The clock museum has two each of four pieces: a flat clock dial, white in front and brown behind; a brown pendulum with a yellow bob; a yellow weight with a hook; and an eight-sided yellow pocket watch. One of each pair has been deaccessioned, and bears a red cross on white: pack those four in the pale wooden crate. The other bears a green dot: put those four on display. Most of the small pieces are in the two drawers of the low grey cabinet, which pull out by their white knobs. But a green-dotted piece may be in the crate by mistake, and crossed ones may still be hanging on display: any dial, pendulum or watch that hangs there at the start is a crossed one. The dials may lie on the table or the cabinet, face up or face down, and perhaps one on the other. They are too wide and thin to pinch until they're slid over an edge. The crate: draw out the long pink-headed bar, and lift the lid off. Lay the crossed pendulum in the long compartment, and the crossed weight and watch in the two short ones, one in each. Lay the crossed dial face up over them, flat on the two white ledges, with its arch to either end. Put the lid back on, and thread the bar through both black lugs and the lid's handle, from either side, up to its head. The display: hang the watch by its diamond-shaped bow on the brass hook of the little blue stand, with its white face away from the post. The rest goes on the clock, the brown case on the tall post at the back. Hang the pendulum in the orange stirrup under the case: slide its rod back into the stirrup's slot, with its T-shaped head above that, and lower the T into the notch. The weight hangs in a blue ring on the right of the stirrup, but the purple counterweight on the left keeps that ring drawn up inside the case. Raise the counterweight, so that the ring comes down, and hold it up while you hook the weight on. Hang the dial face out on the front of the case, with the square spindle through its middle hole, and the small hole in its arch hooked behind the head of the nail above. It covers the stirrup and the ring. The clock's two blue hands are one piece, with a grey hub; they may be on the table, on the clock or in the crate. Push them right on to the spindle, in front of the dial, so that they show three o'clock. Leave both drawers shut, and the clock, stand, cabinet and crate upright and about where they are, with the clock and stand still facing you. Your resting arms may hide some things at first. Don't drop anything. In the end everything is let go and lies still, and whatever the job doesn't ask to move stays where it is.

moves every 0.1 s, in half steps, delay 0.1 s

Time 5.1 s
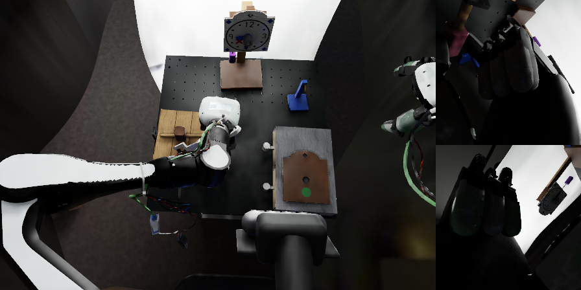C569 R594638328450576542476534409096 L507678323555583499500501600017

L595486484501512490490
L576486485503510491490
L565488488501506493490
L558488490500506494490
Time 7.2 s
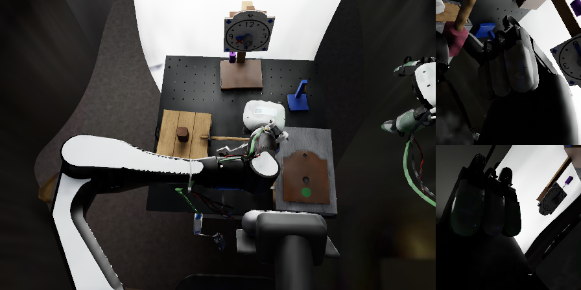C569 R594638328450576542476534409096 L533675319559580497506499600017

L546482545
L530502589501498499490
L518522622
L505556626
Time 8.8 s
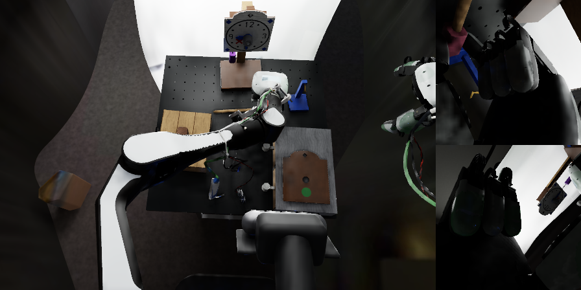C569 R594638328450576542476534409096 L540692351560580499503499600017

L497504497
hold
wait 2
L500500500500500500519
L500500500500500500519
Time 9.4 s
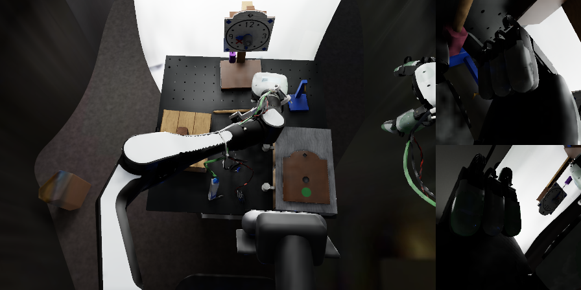C569 R594638328450576542476534409096 L540692350560580499504499600017

L500500500500500500515
L500500500500500500509
L500500500500500500507
L500500500500500500506
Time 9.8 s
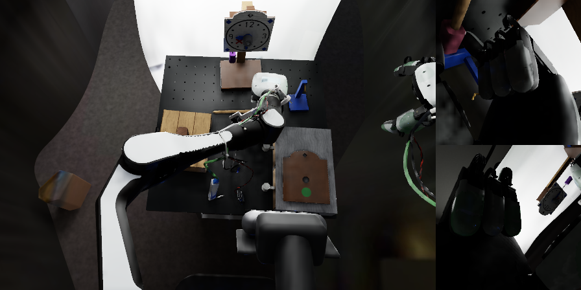C569 R594638328450576542476534409096 L540693350560580498503499600024

L500500500500500500505
L500500500500500500505
L496480499500500500505
L492460500500500500505
L474434486501500504505
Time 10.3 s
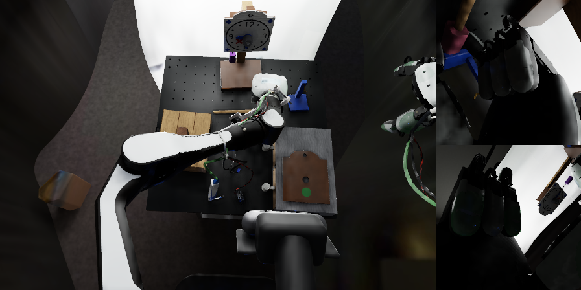C569 R594638328450576542476534409096 L540692349560580497504501600025

L459414479504500510505
L435412455504500516506
L418416438506500520506
L402420429504500524506
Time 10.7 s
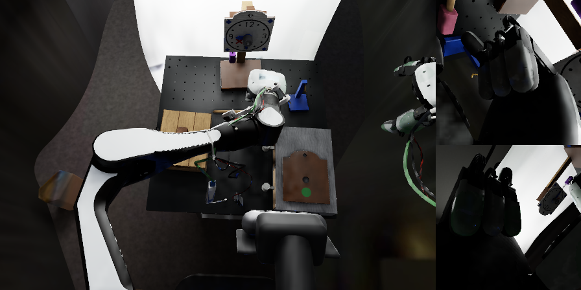C569 R594638328450576542476534409096 L532679342552585497506500600026

L398422427504500527506
L389428436506500528507
L384436441507500530507
L372458456506498534508
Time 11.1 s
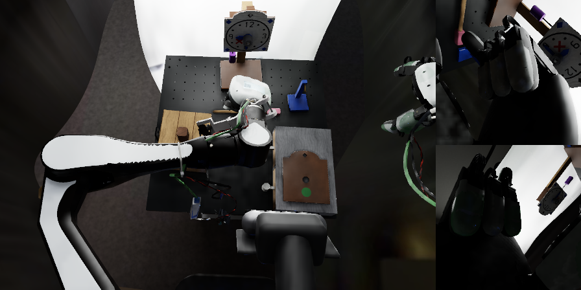C569 R594638328450576542476534409096 L513667328533594498508499600029

L364474467506498537507
L360496488506500540508
L357514502505500541507
L384524506502496533507
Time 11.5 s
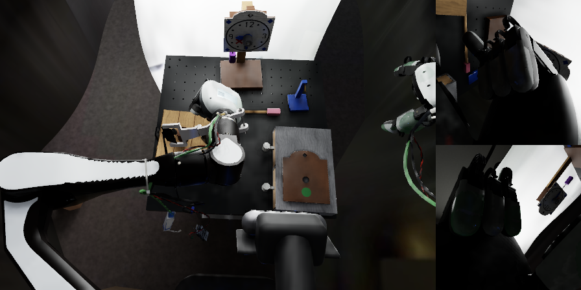C569 R594638328450576542476534409096 L490663323507600502511497599032

L414522508502496524506
L455510506501498513505
L482504502500500503505
L494500503500500500505
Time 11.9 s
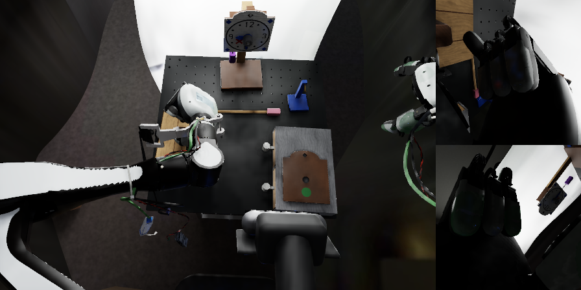C569 R594638328450576542476534409096 L476666324494600503510498599034

L499500501501500501505
L497500500501500501505
L499500501500500500505
hold
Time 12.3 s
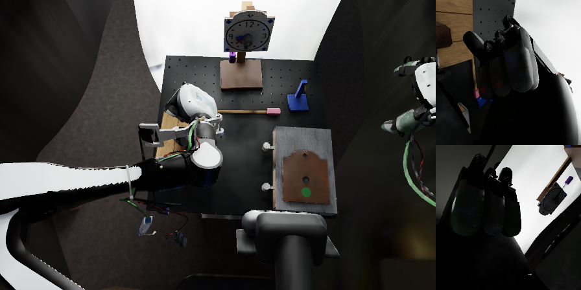C569 R594638328450576542476534409096 L476666324493600503511498599034

hold
L500508500
L500518500500500503500
L500518497
L503518497
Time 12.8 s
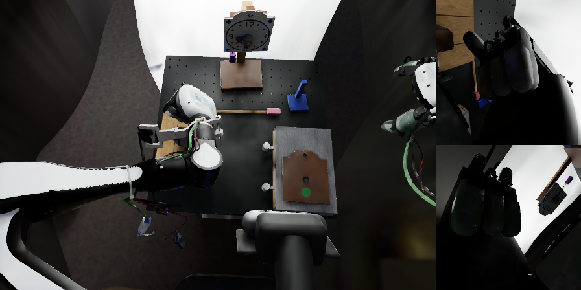C569 R594638328450576542476534409096 L475668324492600503510498599034

L504518499
L501520499
L500520497499502501500
L500514497
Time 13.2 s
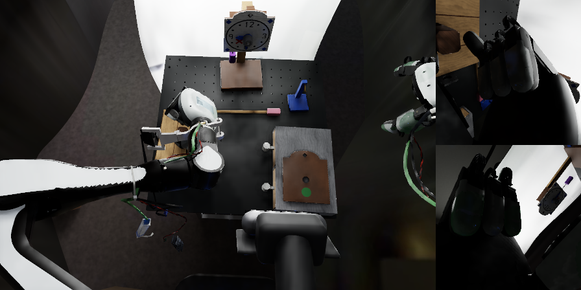C569 R594638328450576542476534409096 L476671324492600503510498599034

L500514497
L501514499499500501500
L501512499499500501464
L503506500499500501464
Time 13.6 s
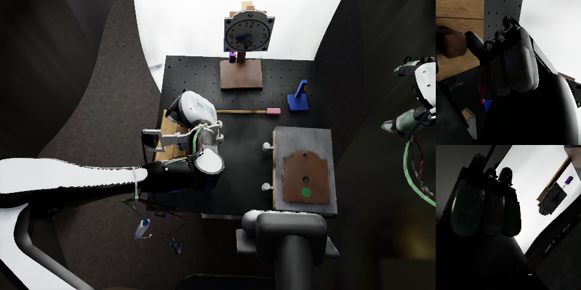C569 R594638328450576542476534409096 L476673324491600503511498599030

L503502500499500501477
L501502501500500500479
L501502501500500500479
L500502500500500500479
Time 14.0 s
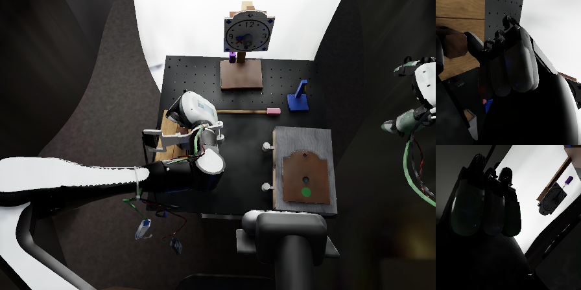C569 R594638328450576542476534409096 L476673324490600503511498599025

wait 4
L500482500
L500462500
L502438516
L502422538
L498424582506498497490
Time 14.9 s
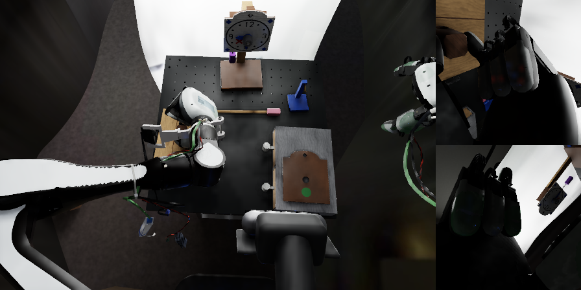C569 R594638328450576542476534409096 L476668324489599499511502599025

L492434616506498497490
L490454641508496497490
L490474647506496497490
L492518636
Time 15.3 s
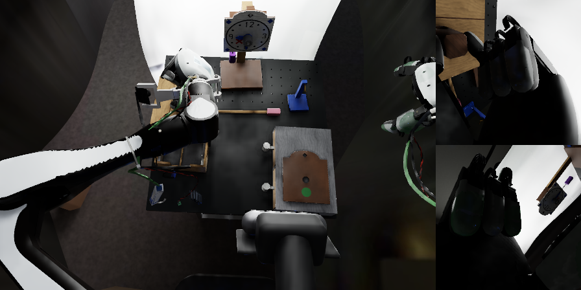C569 R594638328450576542476534409096 L473659345489599501511500599025

L495550624504496499490
L496588598
L496614575
L500610545
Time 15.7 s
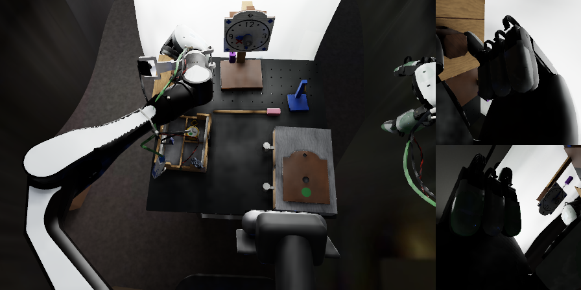C569 R594638328450576542476534409096 L471669367492600504508497600025

L502598527497502506490
L504564513
L507538504
L510512501
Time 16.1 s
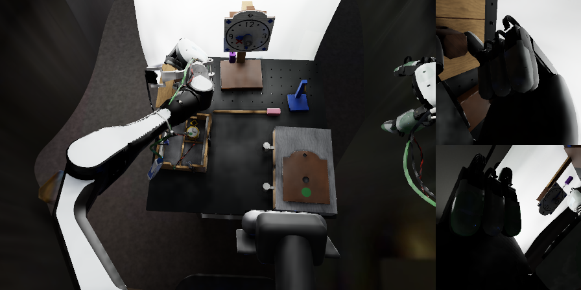C569 R594638328450576542476534409096 L470686372489599502508499600025

L506504503
L503504503
L503504503
L504504501
L503504503
L501504501
L501504501
L503504503499504499518
L503504503499504499518
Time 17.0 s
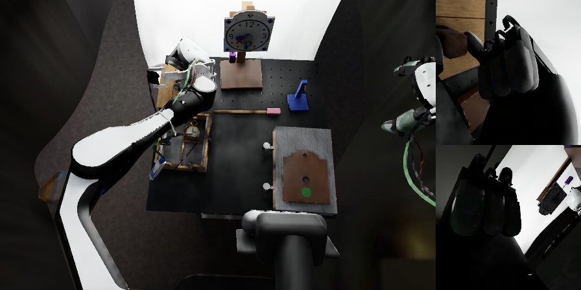C569 R594638328450576542476534409096 L470686372489599503507498600025

L501504501499504499514
L500500500500500500509
L500498500500500500506
L500498500500500500505
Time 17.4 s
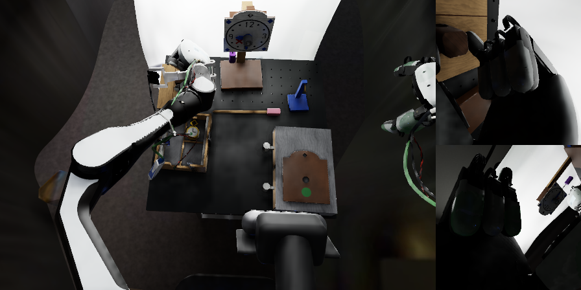C569 R594638328450576542476534409096 L471687372490599502509499600032

L500498500500500500505
L500498500500500500505
L503478500500500500505
L503458500500500500505
L517442483501500493500
L527436467503502489500
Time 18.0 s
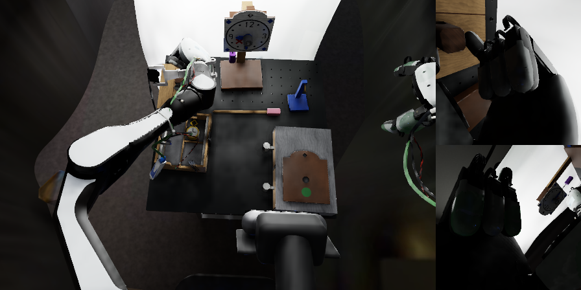C569 R594638328450576542476534409096 L472683371489599501509500600033

L548444435501506482500
L560452411500506475500
L567460395497508472500
L569464391498510473500
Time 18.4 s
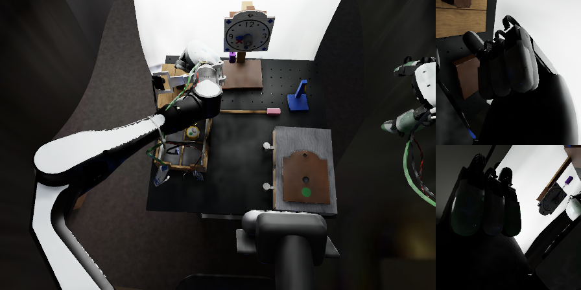C569 R594638328450576542476534409096 L482674358503600501512498599033

L569470391500508472500
L571476388500508472500
L571486388498510473500
L573494386498512473500
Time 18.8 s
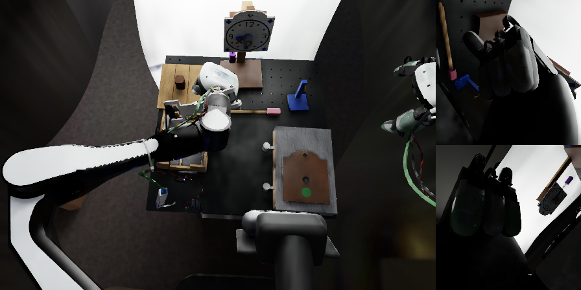C569 R594638328450576542476534409096 L497670338523597500516496599033

L574506385498510473500
L571518382497510475500
L571530379496512476500
L574536379496512476500
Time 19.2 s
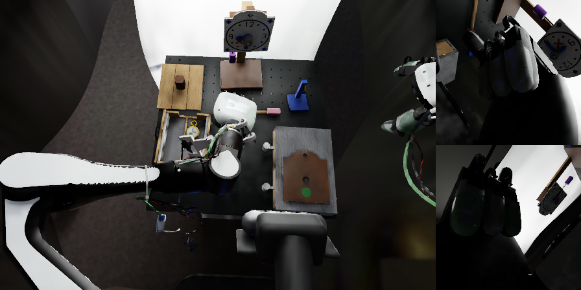C569 R594638328450576542476534409096 L511670318543590500519491598033

L576542378494512477496
L576546381494512477500
L562540401493512482500
L545534421491510489500
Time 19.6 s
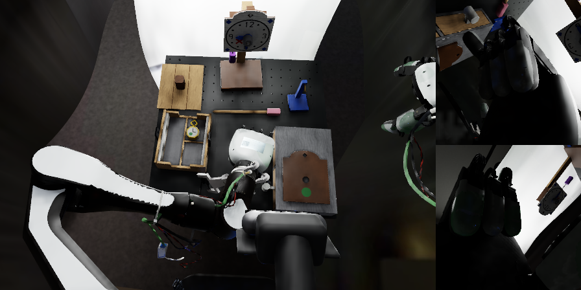C569 R594638328450576542476534409096 L524676299558581496522488597033

L525518455496506496500
L511508480
L504502493
L501502496
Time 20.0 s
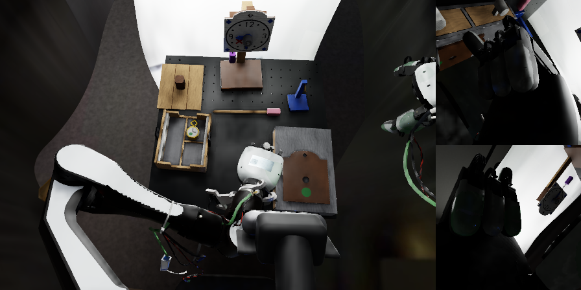C569 R594638328450576542476534409096 L529680292561579492525490596033

hold
L501512499
L504522499
L503518497
L503518497
